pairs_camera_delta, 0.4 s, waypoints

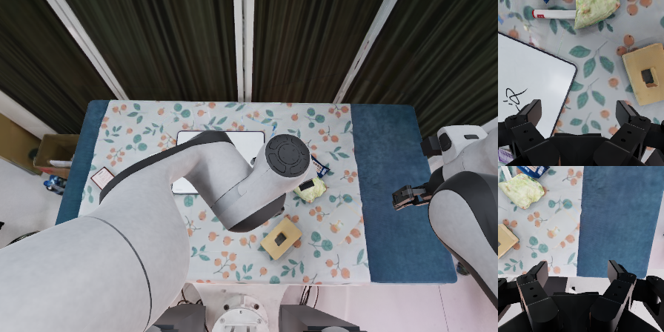R 354 80 594, -1 39 92, 100 -4 3, 70. L 38 62 726, -6 24 97, 35 91 -21, 85. Camera 858, 1 -38 -92

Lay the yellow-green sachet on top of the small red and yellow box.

R: position x=+34 y=+2 z=+8 rotation rx=+0.2 ry=-9.6 rz=-23.3 | L: position x=+84 y=-4 z=+43 rotation rx=+2.3 ry=-3.2 rz=-4.7
